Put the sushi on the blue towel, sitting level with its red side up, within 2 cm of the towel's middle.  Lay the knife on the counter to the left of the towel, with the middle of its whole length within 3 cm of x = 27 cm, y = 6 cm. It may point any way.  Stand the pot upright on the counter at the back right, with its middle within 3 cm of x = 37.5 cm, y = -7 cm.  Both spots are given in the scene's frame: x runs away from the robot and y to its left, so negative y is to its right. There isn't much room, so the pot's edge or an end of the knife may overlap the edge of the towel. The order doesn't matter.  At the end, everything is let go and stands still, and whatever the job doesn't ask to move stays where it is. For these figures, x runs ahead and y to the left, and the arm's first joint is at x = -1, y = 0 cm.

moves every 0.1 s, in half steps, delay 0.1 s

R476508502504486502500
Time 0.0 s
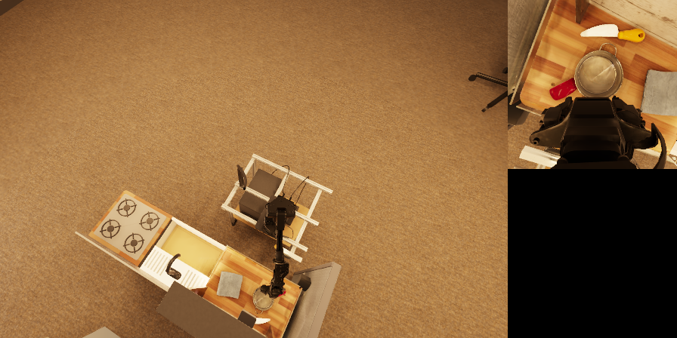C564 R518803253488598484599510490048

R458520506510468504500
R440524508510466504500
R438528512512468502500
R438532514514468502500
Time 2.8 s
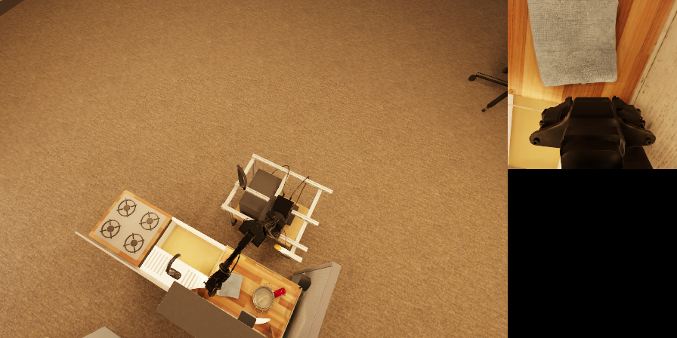C564 R455823258490599498522504597048

R494516504504494498500
R500512504504496498500
R502510502504496498500
R502512504504496496500
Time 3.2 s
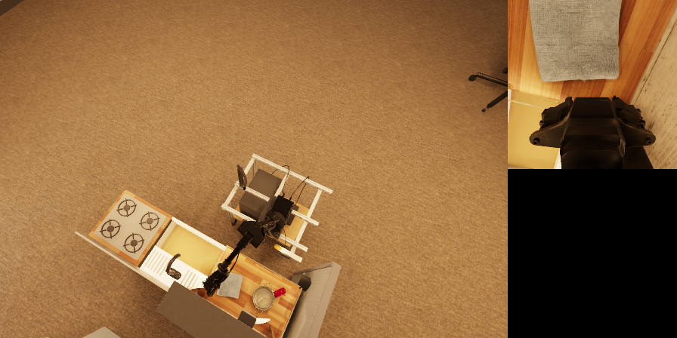C564 R453824258490599498520504598048

R504512502504496496500
R504510502
R504508502
hold
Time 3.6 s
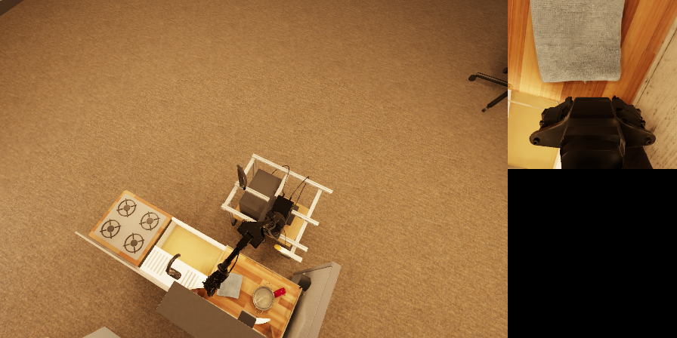C564 R454825258491600499519502598048

hold
hold
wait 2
R500512500
R502526500
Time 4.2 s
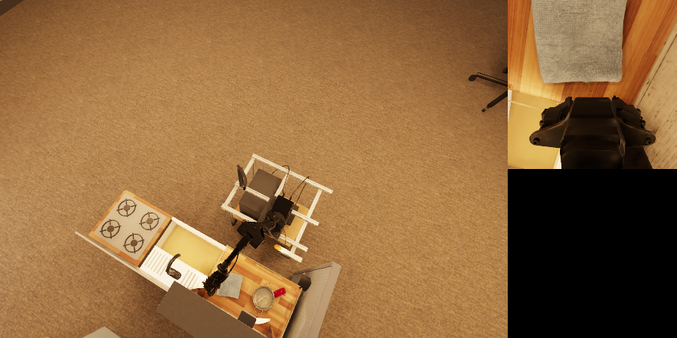C564 R454825259492600500519501598048

R502530498
R502528498
R502520498
R502516498
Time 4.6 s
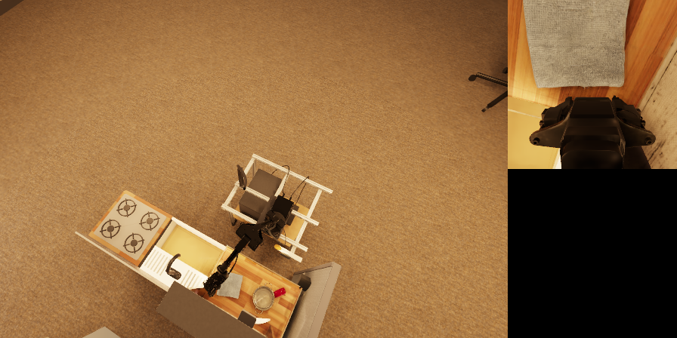C564 R453830258492600500518501598048

R508510496500498502500
R516506496500494500500
R514504496
R512500494500496500500
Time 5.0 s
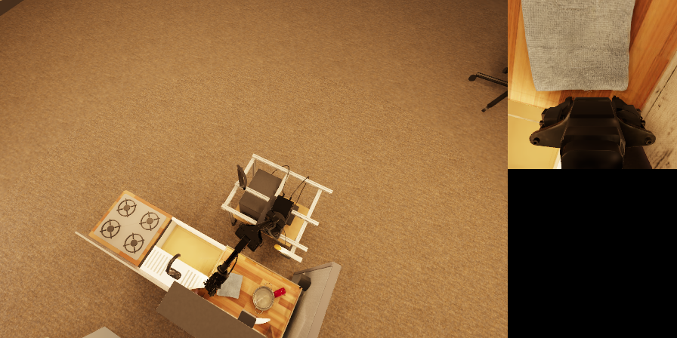C564 R454831259491600501518501598048

R518500492500494502500
R518500492498492502500
R520502492500492500500
R520500490500492500500
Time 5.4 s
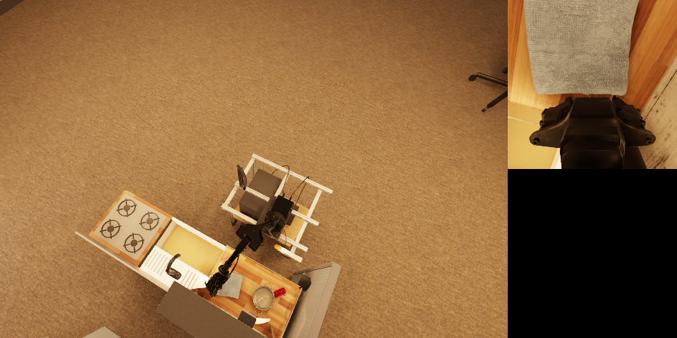C564 R455831258491600500515501599048

R518502492500492500500
R514500494
R510500494
R508500494
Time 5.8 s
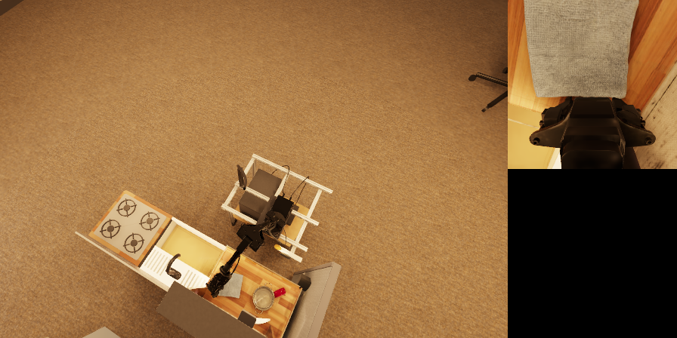C564 R457831258491600500512501599048

R510502496
R510500496
R506500496
hold
hold
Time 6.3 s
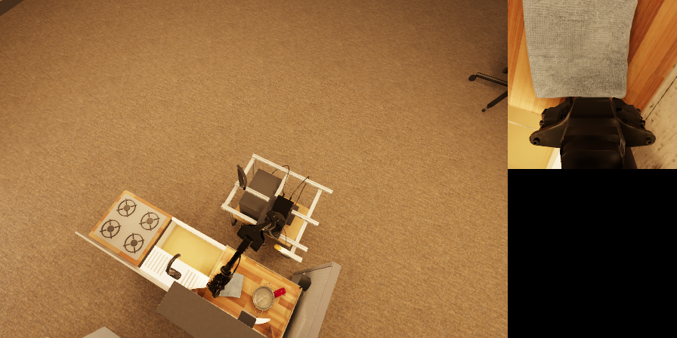C564 R458831257491600500511501599048

hold
hold
R504502500
R508502500500496500500
R512502500
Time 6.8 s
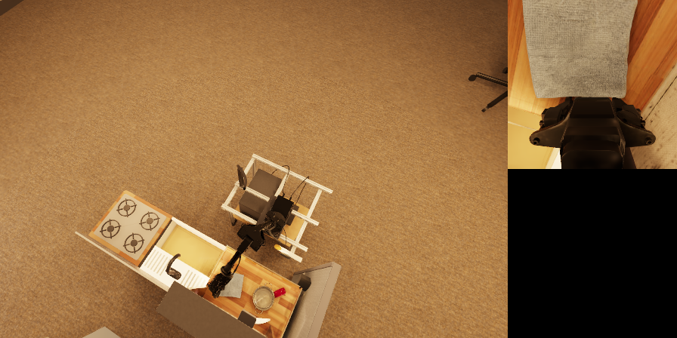C564 R458831257490600499510502599048

R514502500500494498500
R510502500
R504502500
hold
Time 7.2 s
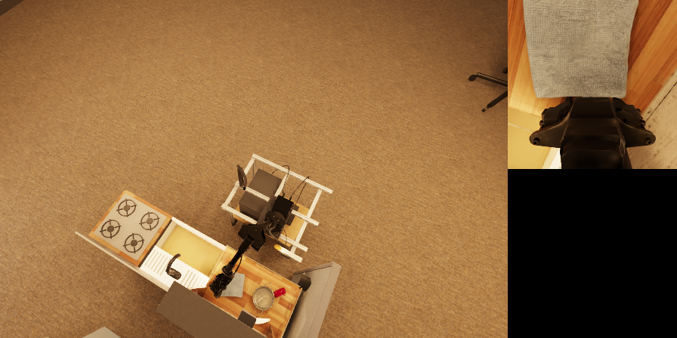C564 R459831257490599499507501600048

R504502502
R504502502
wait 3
R504502500
R506500498
R506478498
R502456498
R530442494500496500500
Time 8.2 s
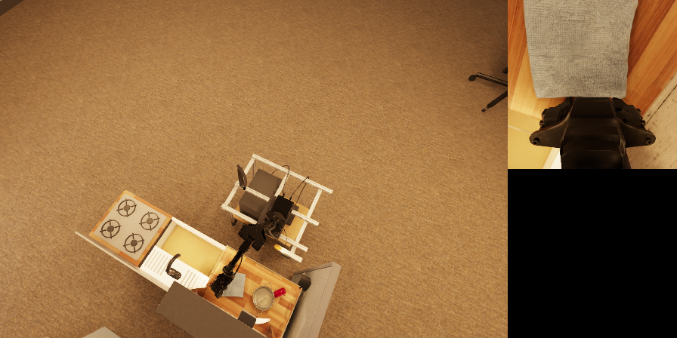C564 R461831257493600502507499600048

R554430488498492502500
R572450487498490500500
R576476487498490500500
R574490491500492498500
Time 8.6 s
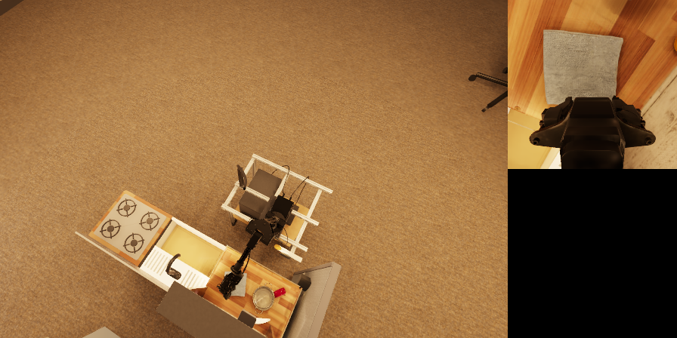C564 R474823256494600502499498600048

R544490492
R544488490498494502500
R556490492496494500500
R572490489496492500500
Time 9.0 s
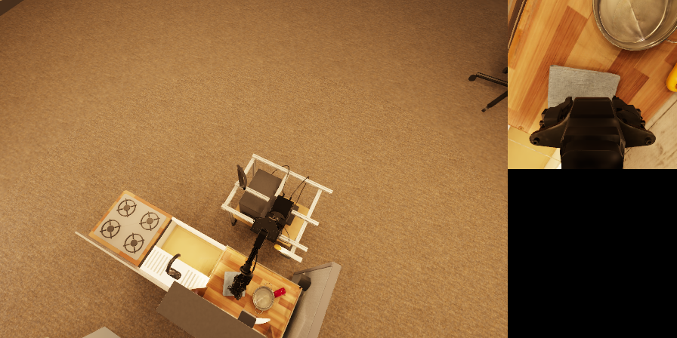C564 R488822255496600502494497600048

R546490488
R546492490496494500500
R558492490496494500500
R572492489498492500500
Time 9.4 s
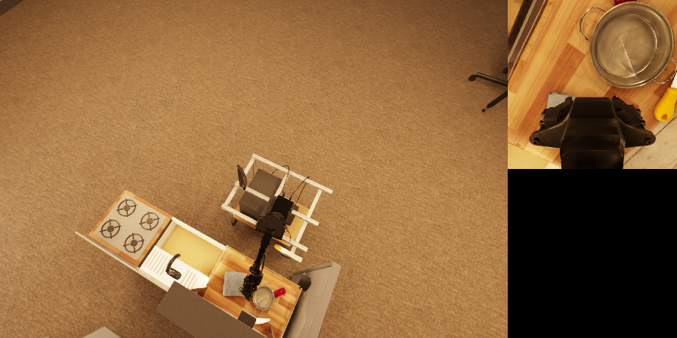C564 R499822254497600502489497599048

R548490488498494500500
R548492490496494500500
R558492492496494498500
R574492489496490498500
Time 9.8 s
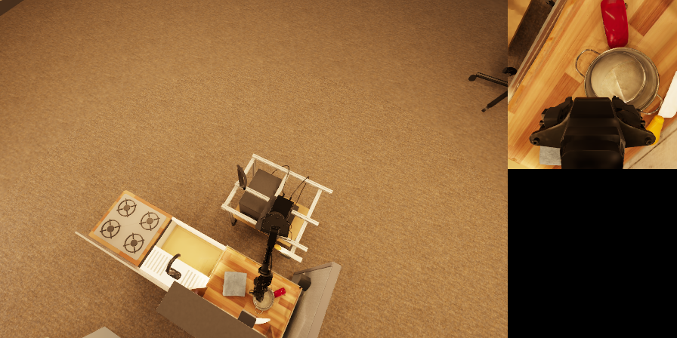C564 R508822253498600502485498599048

R548492488496494500500
R544494490498496500500
R544496490498496500500
R546498490498494500500
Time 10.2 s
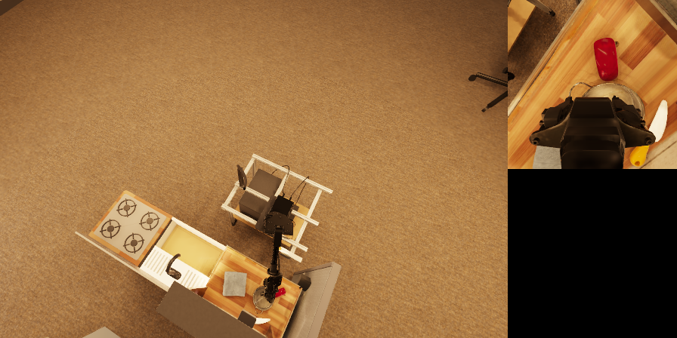C564 R519822252499600502480498598048

R540498490496496500500
R532496490
R516496492496500500500
R512500492498498500500
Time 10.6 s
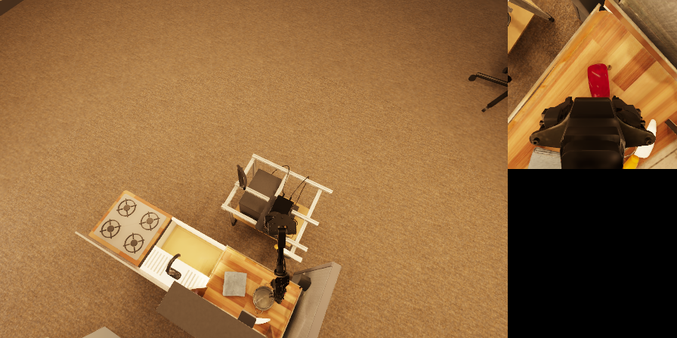C564 R525822251499600501478499597048

R510502492
R514502490
R512502490496500498500
R512504490
